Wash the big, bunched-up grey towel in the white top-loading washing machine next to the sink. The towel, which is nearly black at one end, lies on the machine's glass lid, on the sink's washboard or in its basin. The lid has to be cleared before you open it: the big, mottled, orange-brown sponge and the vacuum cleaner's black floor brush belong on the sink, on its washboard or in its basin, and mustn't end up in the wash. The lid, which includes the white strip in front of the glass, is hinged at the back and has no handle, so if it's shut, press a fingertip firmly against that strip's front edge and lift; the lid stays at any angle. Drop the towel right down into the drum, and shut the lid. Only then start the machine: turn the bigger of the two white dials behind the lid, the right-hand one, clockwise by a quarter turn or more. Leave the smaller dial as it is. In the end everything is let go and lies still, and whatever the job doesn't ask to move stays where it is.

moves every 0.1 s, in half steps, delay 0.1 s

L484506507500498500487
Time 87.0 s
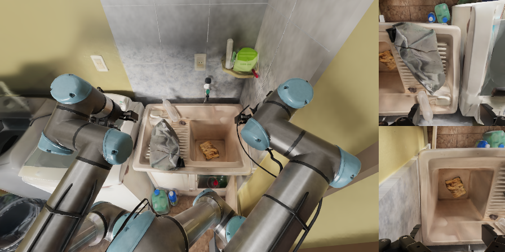C549 R565628365498588547400496502087 L429623367501588548400499502087

L469510515500498500487
L429524538498494499487
L390538558498490499490
L356550576498486499493
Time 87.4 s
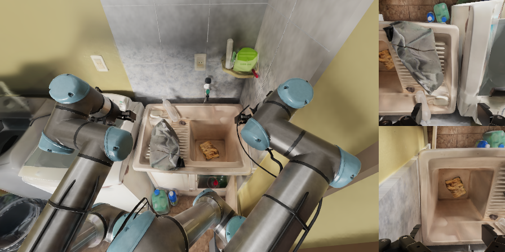C549 R565628365498588547400496502087 L426625369500588548400499501078

L330558589498484499500
L315562595496482498500
L307564597497482496500
L304564600497480496500
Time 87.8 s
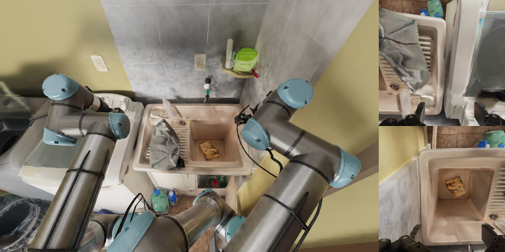C549 R565628365498588547400496502087 L407631379497588547400500495074

L302566599499480497500
L301566600498480499500
L301566600498480499500
L301568600498482499500
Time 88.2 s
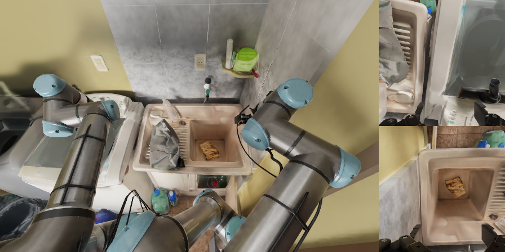C549 R565628365498588547400496502087 L384639391495589545401501487074

L301568600496482498500
L301568600496482498500
L303568601496482498500
L310566596498482499500
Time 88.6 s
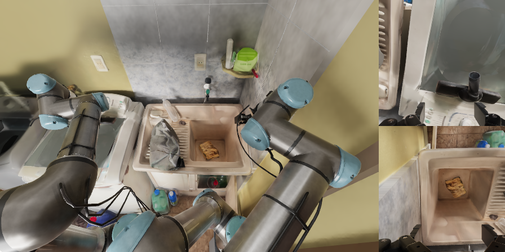C549 R565628365498588547400496502087 L361647403492590544402501479074

L319562592499482497500
L351552575499486497500
L383540559499488497500
L421528539498492499500
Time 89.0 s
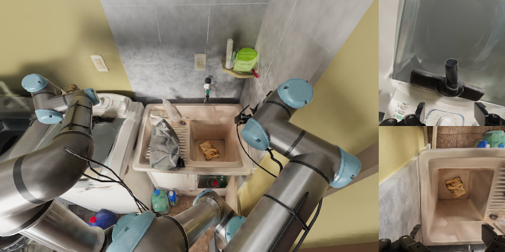C549 R565628365498588547400496502087 L339654414490590542404502472074

L453516522
L475510512
L485506506
L492504502
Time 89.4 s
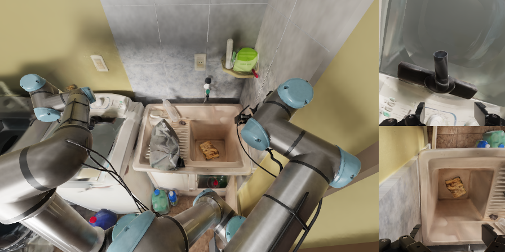C549 R565628365498588547400496502087 L332656418489590542405502470074

L495502502
hold
hold
hold
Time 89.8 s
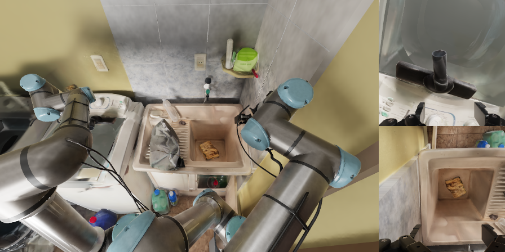C549 R565628365498588547400496502087 L332657418489590541405502469074

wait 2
L505512498
L505524498
L513558498502498501500
L517588498
L522616498
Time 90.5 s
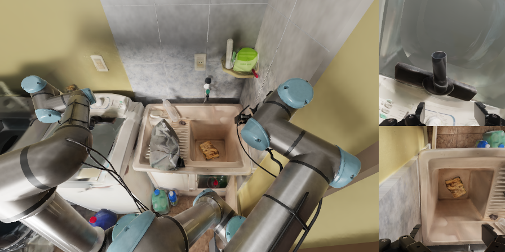C549 R565628365498588547400496502087 L332660418488590541405502469074

L525634500503496499500
L519632506
L516626513
L507608520
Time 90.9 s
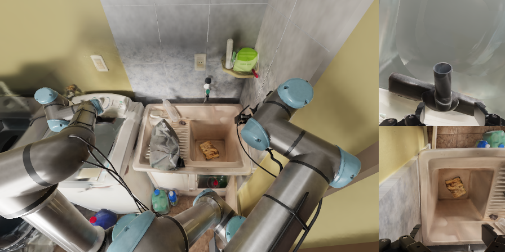C549 R565628365498588547400496502087 L334674418488590542405502467074

L503592524
L501570523
L500552521
L501534514500500500460
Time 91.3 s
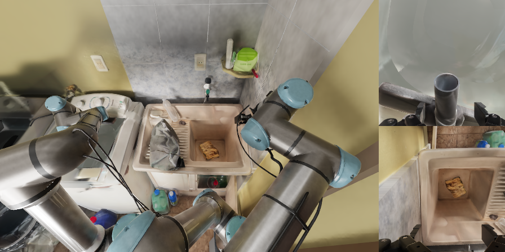C549 R565628365498588547400496502087 L334686420488590542406503467074

L502522508500500500460
L502512505500500500460
L503508504
L502504501500502500460
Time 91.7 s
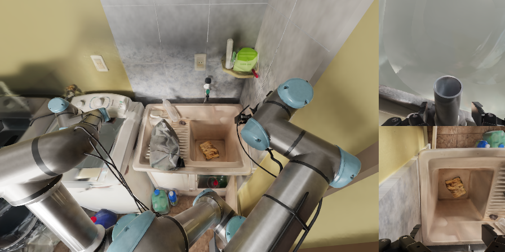C549 R565628365498588547400496502087 L334689421488590542406503467060

L502502501500502500460
L502502501500502500460
L502502501500500500463
L503502499500500500463
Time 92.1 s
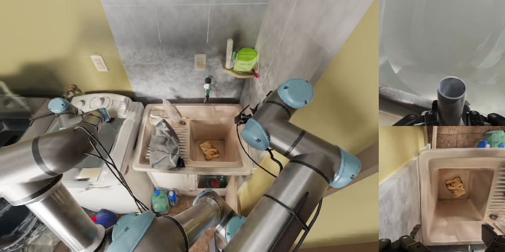C549 R565628365498588547400496502087 L334689421488590543406503467036

L503502499500500500463
hold
hold
hold
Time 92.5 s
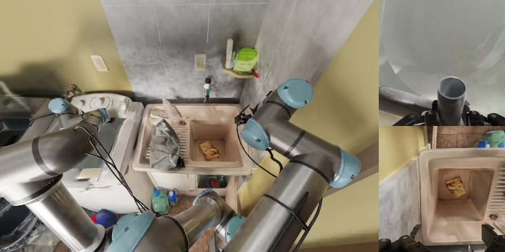C549 R565628365498588547400496502087 L334689422488590543406503467036

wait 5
L502488496
L503478495
L506446489
L508416486
L518390485
L526376482500502500490
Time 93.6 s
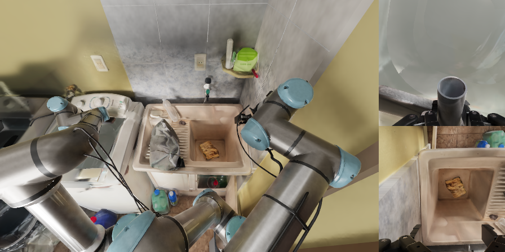C549 R565628365498588547400496502087 L335685420488590542406503467036

L554382484500510500490
L578392486500516500490
L624418491500526500490
L661440493502536501490
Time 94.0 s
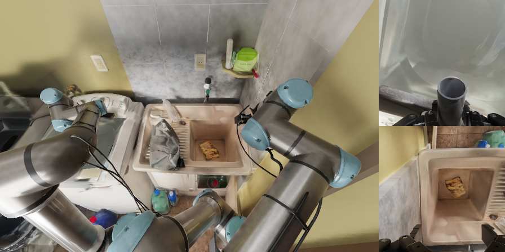C549 R565628365498588547400496502087 L341672419490590542404503470036

L694464495500544500490
L714476497500548500490
L726484497500550500490
L732488498499552502490
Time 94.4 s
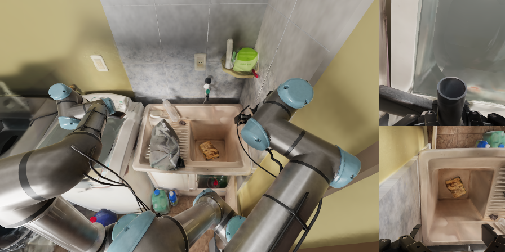C549 R565628365498588547400496502087 L362667418497590543401503487036

L734494499499554502490
L734496499498554504490
L734502499497554505490
L733506500496556507490
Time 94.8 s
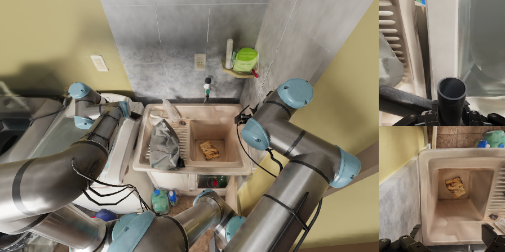C549 R565628365498588547400496502087 L390667419506591542400502509036

L731512499495556509490
L730518501494556511490
L730524501493558512490
L729528503494558515490
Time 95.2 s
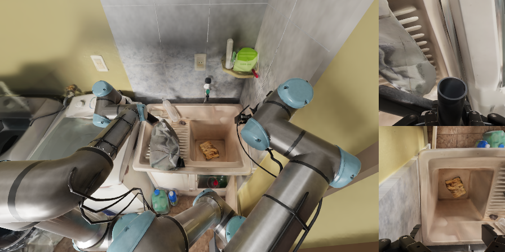C549 R565628365498588547400496502087 L418669419512592538405499532036

L729534503493560517490
L728538505492560518490
L728542505491560520490
L727544506491560520490
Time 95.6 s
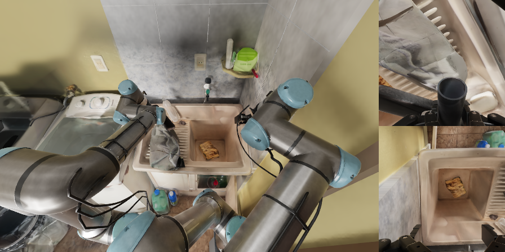C549 R565628365498588547400496502087 L446673420515594531416495555036

L728544509490560522490
L728544509490560522490
L728546509490560522490
L726546508490560522490
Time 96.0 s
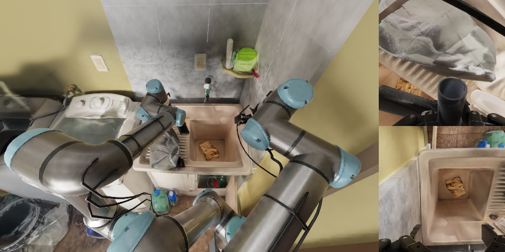C549 R565628365498588547400496502087 L473679421513596524433491574036

L720554507491556520490
L713560508492552518490
L699576507494546515490
L688588508495540513490
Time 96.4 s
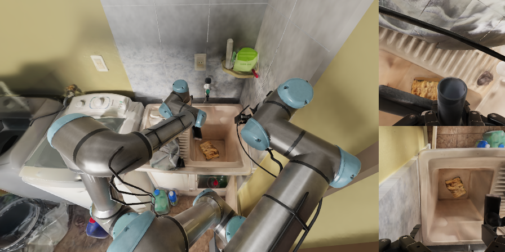C549 R565628365498588547400496502087 L500686422510598517454489588036

L669604509496530511490
L657618509497524510490
L641632509499516506490
L631644511498510504490
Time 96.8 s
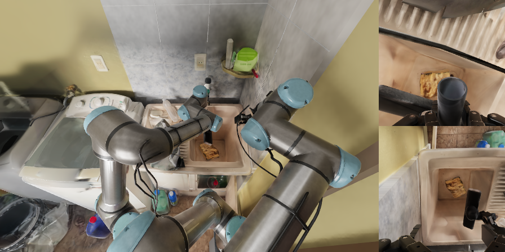C549 R565628365498588547400496502087 L521698423507599513467489594036

L620654509
L615660511
L606662511
L599664511
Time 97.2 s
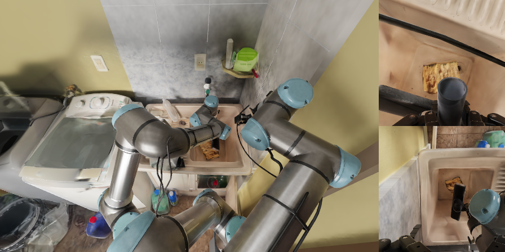C549 R565628365498588547400496502087 L536716424506599512471490595036

L586662509
L576660508
L562658507
L553658507
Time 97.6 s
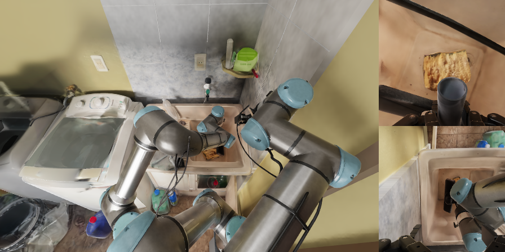C549 R565628365498588547400496502087 L547736425506599512471490595036

L545654506
L538652505
L528640504
L519628503
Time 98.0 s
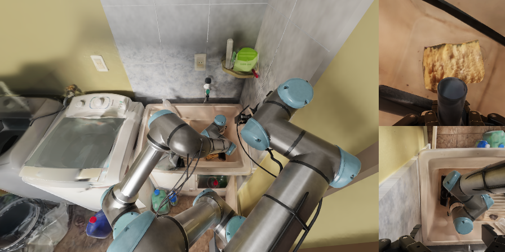C549 R565628365498588547400496502087 L552755425506599512471490595036

L511614504
L505602503
L501582503
L499564502
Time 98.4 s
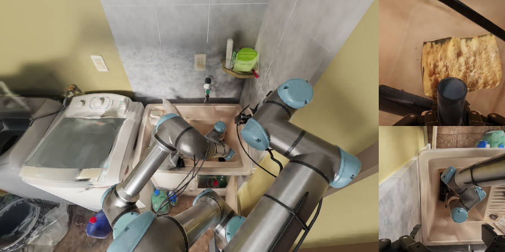C549 R565628365498588547400496502087 L554770425506599512471490595036

L498546504
L498530504
L500518504503500499526
L500510504503500499526
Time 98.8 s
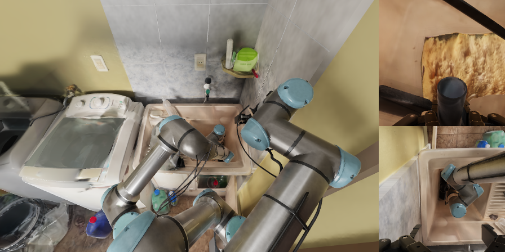C549 R565628365498588547400496502087 L554777425506599512471490595037

L501504503503500499526
L499502502500500500526
L499500502500500500526
L500500500500500500513
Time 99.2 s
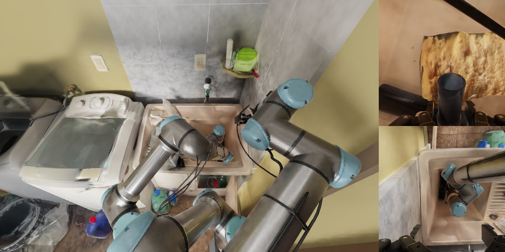C549 R565628365498588547400496502087 L554778425506599513471489595056

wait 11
L497486501
L497474501
L493440501
L489408499
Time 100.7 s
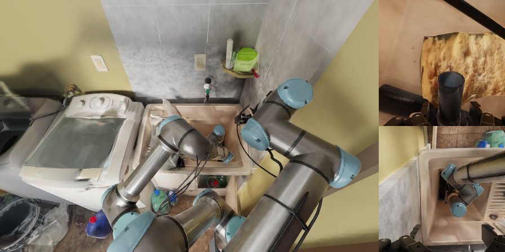C549 R565628365498588547400496502087 L553777425506599513471489595062

L482378499
L476356498
L462336498
L452322496
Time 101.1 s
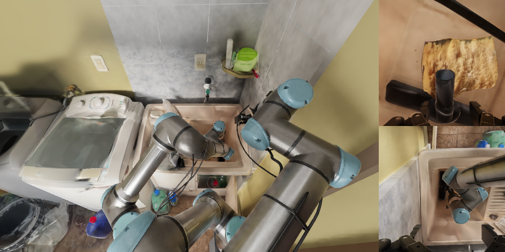C549 R565628365498588547400496502087 L552764425506599513471489595062

L436310497
L423304494500498500500
L409300491497492501500
L398300487497488501500
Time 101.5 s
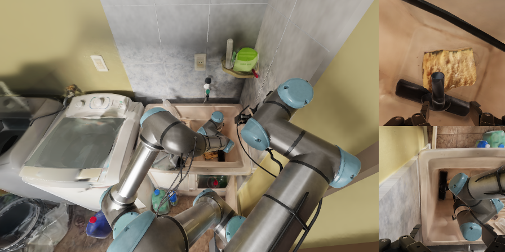C549 R565628365498588547400496502087 L545742425506599513471489595062

L386302483496482503500
L377304478496478503500
L370308474495472502500
L362312472495468502500
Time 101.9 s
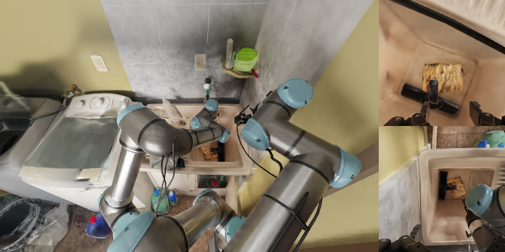C549 R565628365498588547400496502087 L533718423505599512465490593062

L355324468495462502500
L347336466496458503500
L337356460496452503500
L329370458499448502500
